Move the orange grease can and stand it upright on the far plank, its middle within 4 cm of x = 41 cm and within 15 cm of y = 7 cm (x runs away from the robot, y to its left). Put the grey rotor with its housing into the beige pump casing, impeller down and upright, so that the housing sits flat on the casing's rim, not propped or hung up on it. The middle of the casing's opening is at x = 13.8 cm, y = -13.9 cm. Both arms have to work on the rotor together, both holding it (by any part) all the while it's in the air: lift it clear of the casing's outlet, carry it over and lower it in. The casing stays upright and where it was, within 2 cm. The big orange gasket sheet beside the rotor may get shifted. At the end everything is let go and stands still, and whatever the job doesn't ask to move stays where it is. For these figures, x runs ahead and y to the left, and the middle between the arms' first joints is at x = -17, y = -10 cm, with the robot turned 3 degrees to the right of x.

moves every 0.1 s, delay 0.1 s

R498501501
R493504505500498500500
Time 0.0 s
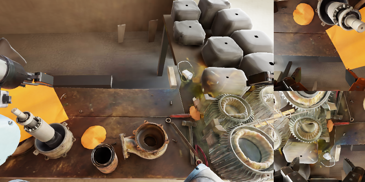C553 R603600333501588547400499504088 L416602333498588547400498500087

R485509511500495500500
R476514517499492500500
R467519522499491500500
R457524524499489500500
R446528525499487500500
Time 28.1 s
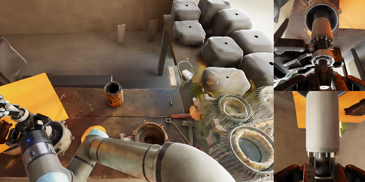C553 R398622316435518573425501433031 L402608313557577528455501589020

R506483500 L506491502
R506484501 L506491503
R506484501 L506492503
R506484501 L506491503
R507484501 L507491503
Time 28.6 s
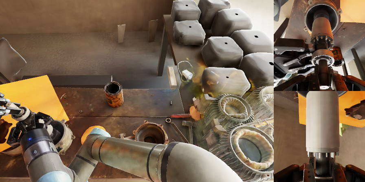C553 R400620316435518573425501433031 L404607313557577528455501589020

R508484501 L508491503
R509484502 L509491504
R509484502 L509492504
R507486501 L507493503
R506486500 L506494502
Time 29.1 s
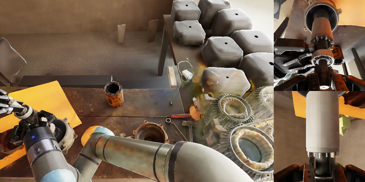C553 R404618317435518573425501433031 L407605314557577528455501589020

R506486501 L506493502
R507486501 L507493503
R507486501 L507493503
R506487501 L506494503
R506487501 L506494503
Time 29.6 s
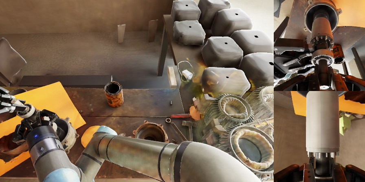C553 R406617317435518573425501433031 L409604314557577528455501589020

R505487501 L505494502
R505487501 L505494502
R504487500 L505494502
R505487501 L505494503
R504487500 L504495502
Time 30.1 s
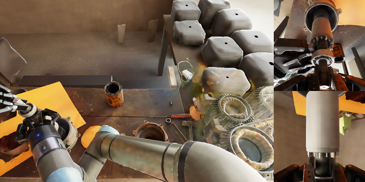C553 R407617317435518574425501433031 L411604315557577528455501589020

R504488500 L504495502
R504488500 L504495502
R503487501 L503495502
R503488501 L503495502
R503487500 L503494502
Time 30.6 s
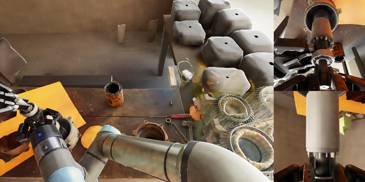C553 R408616318434518573425501433031 L412603315557577528455501589020

R504487500 L504494502
R504487501 L504494502
R504487501 L504494502
R503488501 L503495502
R503488500 L503495502
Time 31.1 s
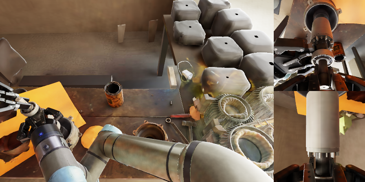C553 R409616318434518573425501433031 L413603315557577528455501589020

R503488500 L503495502
R503488500 L503495502
R502489500 L502496502
R501489500 L501496502
R501489500 L501496501
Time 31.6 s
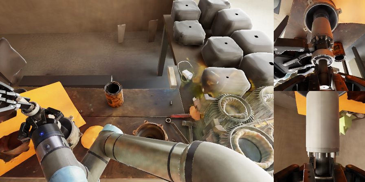C553 R410616318435518573425501433031 L413603315557577528455501589020

R501488500 L501495501
R501488500 L501495501
R501488500 L501496502
R501488500 L501496502
R501488500 L501496502
R501488500 L501496502
R501489500 L501496502
R501489500 L501496502
R501488500 L501496502
R502488500 L502495502
R502488500 L503495502
R505487501 L505494502
R506486501 L506493502
R508486501 L509493502
R509485501 L509492503
R510485501 L510492503
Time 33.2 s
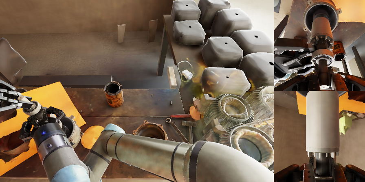C553 R412615318435518574425501433031 L416602316557577528455501589020

R510485501 L510492503
R510485502 L510492503
R510486501 L510492503
R509486501 L510492503
R510485501 L510492503
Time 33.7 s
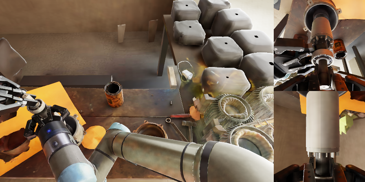C553 R417613319435518574425501433031 L420600316557577528455501589020

R509486501 L509492503
R509486501 L510492502
R509486501 L509492502
R510485502 L510492503
R510486502 L510492503
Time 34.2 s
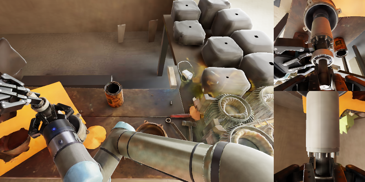C553 R420611320434518573425501433031 L424598317557577528455501589020

R510486502 L510492503
R510486501 L510492502
R510486501 L510492502
R510486501 L510492502
R509486501 L510492503
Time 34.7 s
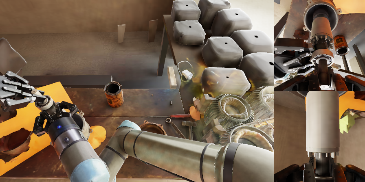C553 R424610320434518573425501433031 L428597318557577528455501589020

R510486502 L510492503
R509486502 L510492503
R509486501 L510492502
R509486501 L510492502
R510486501 L510492502
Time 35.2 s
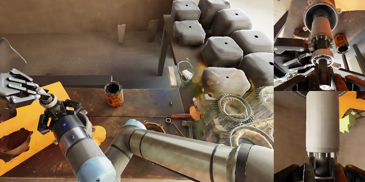C553 R428608321435518574425500433031 L431595319557577528455501589020

R510486501 L510492502
R510486501 L510492502
R509486501 L509492502
R509486501 L509492502
R510486501 L510492502
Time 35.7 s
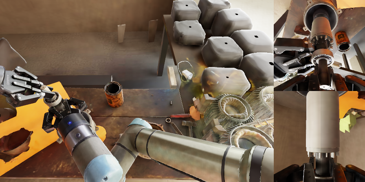C553 R431607322434518573425500433031 L435594319557577528455501589020

R510486502 L510491503
R510486502 L510491503
R509486501 L509492502
R510485501 L510491502
R510485501 L510491502
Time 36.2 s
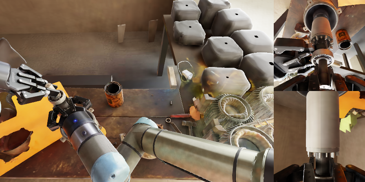C553 R436605323435518573425500433031 L439592320557577528455501589020

R510486502 L510491503
R507487501 L507492502
R506487501 L506492502
R506487500 L506492501
R507486501 L507491501
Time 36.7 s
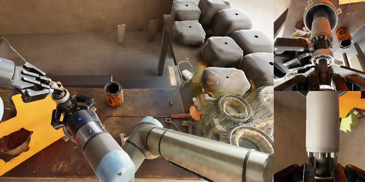C553 R438604323434518573425500433031 L442591321557577528455501589020

R506486500 L506492501
R506487501 L506492502
R506487501 L506492502
R505487501 L505493502
R505487500 L505493501
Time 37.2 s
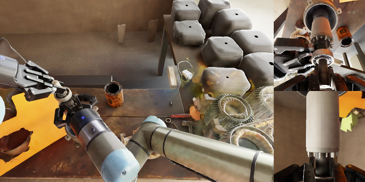C553 R440603324434518573425500433031 L444590321557577528455501589020

R505488500 L505493501
R505488500 L505493501
R504488501 L504493501
R504488500 L503493501
R504488500 L504493501
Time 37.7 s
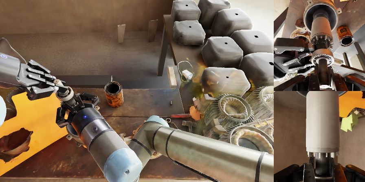C553 R442603324434518573426500433031 L445589321557577528455501589020

R503488500 L503493501
R503488501 L503493501
R503488500 L503493501
R504488500 L504493501
R504488500 L504493501
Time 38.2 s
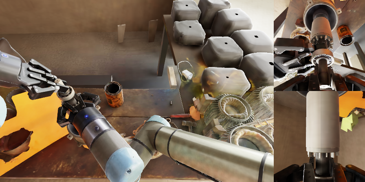C553 R443602324434518573425500433031 L446589321557577528455501589020

R504488500 L504493501
R503488500 L503493501
R503488500 L503493501
R503488500 L503493501
R503488500 L502493501
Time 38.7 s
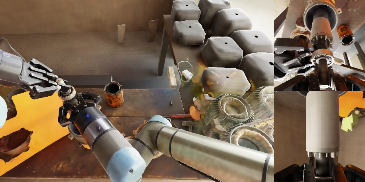C553 R444602324434518573425500433031 L447589321557577528455501589020

R502489500 L502494501
R501489500 L501494501
R501489500 L501494501
R501489500 L501494501
R501489500 L501494501
R501489500 L501494501
R501489500 L501494501
R501489500 L501494501
R501489500 L501494501
R501489500 L501494501
R501489500 L501494501
R501489500 L501494501
R502489500 L502494501
R503489501 L503494501
R505488501 L505493502
R507487501 L507492502
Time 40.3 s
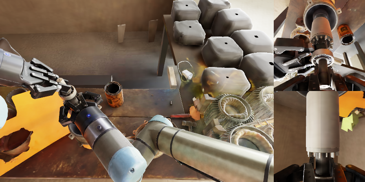C553 R444602324434518573426500433031 L448589322557577528455501589020

R509486501 L509491502
R510486501 L509491502
R510486501 L510491501
R510487500 L510491501
R510486501 L510491501
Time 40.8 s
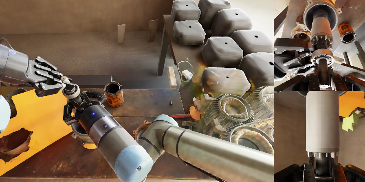C553 R448600325434518573425500433031 L452587322557577528455501589020

R511487501 L510492502
R511487501 L511491502
R512487501 L512492501
R512487501 L512492501
R512488500 L512492501
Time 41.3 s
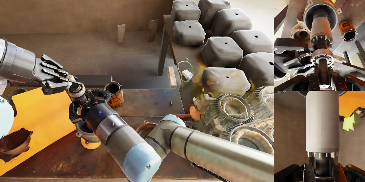C553 R453599325434518573426500433031 L457586323557577528455501589020

R512489500 L511493501
R512489500 L511494501
R511490500 L511494501
R512490500 L511494501
R512490500 L511494501
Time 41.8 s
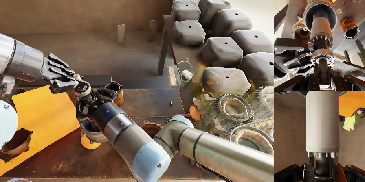C553 R457599326434518573426500433031 L461586323557577528455501589020

R512490500 L512494501
R512491500 L511495501
R512491500 L511494501
R512490500 L511494501
R512490500 L512494501
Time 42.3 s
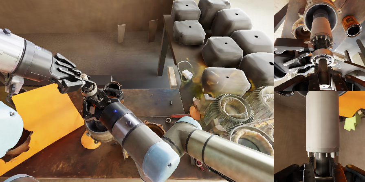C553 R462599326434518573426500433031 L466586323557577528455501589020

R512491500 L512494501
R512491500 L511495501
R511491500 L511494501
R512491500 L511494501
R512491500 L512494501
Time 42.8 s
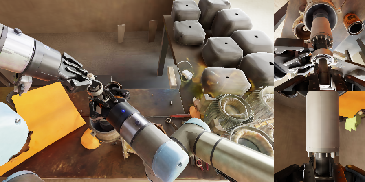C553 R467599326434518573426500433030 L470586323557577528455501589020

R512491500 L512494501
R512491500 L511495501
R512491500 L511495501
R512491500 L512495501
R512491501 L512494502
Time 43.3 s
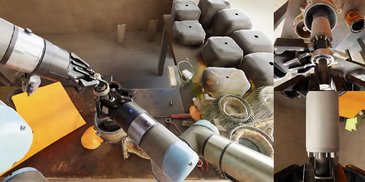C553 R471599326434518573426500433031 L475586323557577528455500589020

R512491500 L512495502
R512491500 L511495501
R512491500 L511494501
R511491500 L511494501
R508492500 L508495501
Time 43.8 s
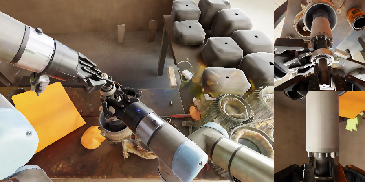C553 R476599326434518573426500433031 L480586323557577528455500589020

R508491500 L507494501
R508491500 L507494501
R509491500 L508494502
R507491500 L507494502
R507491501 L507494502
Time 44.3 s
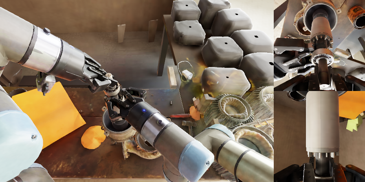C553 R479599326434518573426499433031 L483586324557577528455501589020

R507491500 L507493501
R506490500 L506493501
R506491500 L505493501
R505491500 L505493501
R505491500 L505494501
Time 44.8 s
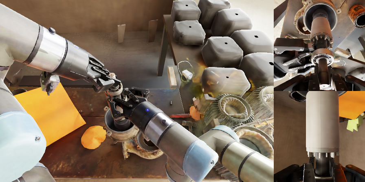C553 R481599326434518573426499433030 L485586324556578528455500589020

R505490500 L505493501
R505491500 L504493501
R505491500 L504494501
R503491500 L503494501
R504491500 L503493501
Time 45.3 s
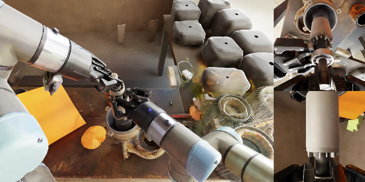C553 R483599326434518573426499433030 L486586324557577528455500589020

R504491500 L503494501
R504491500 L504493501
R504491501 L504493502
R504491500 L504493501
R504491500 L504494501
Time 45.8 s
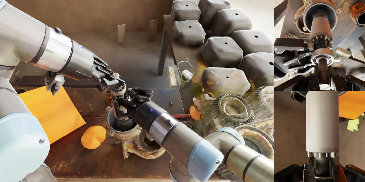C553 R484599327434518573426499433030 L487586324556578528455500589020

R504491500 L504493501
R504491500 L504493501
R503491500 L503494501
R502491500 L502493501
R501491500 L501493501
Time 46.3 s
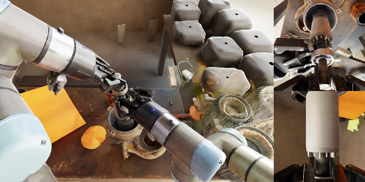C553 R485599327434518573426499433030 L488586324556578528455500589020

R501491500 L501493501
R501491500 L501493501
R501491500 L501493501
R501491500 L501493501
R501491500 L501493501
R501491500 L501493501
R501491500 L501493501
R501491500 L501493501
R501491500 L501493501
R501491500 L501493501
R502491500 L502493501
R503491500 L503493501
R506491500 L506493501
R508491500 L508493501
R510491500 L510493501
R511491500 L511493501
R512491500 L511493501
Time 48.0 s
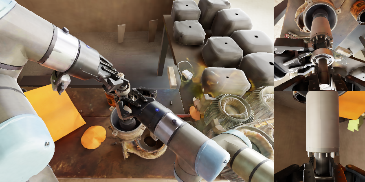C553 R488599327434518573426499433030 L491586324556578528455500589020

R512491499 L511493501
R510492499 L510493501
R510492500 L510494501
R509492500 L509493501
R509492499 L509493501
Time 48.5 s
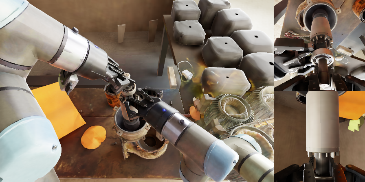C553 R492599327434517573426499433031 L496586324556578528455500589020

R509492499 L509493500
R510492499 L509493501
R510491499 L510493501
R509492499 L509493501
R509492500 L509493501
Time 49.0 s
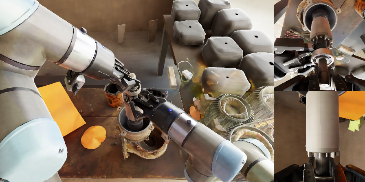C553 R496599326434517573426499433031 L500586324556578528455500589020

R509492499 L509493500
R509492499 L510493500
R509492499 L509493500
R509493499 L509493500
R509493499 L509493500
